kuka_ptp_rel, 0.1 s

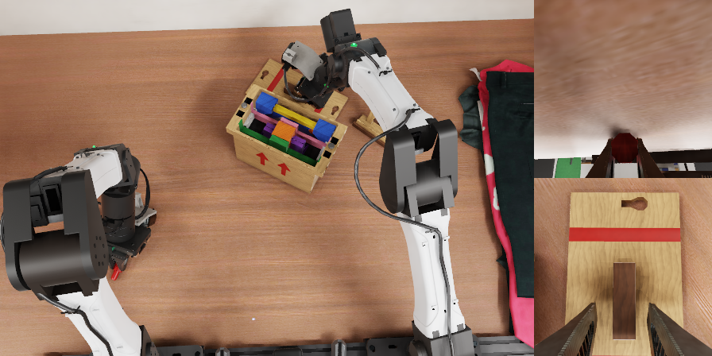R joints 12 149 128 -48 -20 -41, 555 -65 36, 27 42 -87, 84 -55 -1, 39. L joints 6 115 60 -67 -16 22, 190 316 14, -54 21 -82, -35 -94 -1, 16. Camera 24 31 896, 36 -1 -93, -4 -100 0

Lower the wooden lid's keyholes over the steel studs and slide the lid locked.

R: PTP_REL {A1 0.11, A2 0.55, A3 0.55, A4 0.13, A5 0.05, A6 0.12}
R: GRIP(38.6)
L: GRIP(0.0)
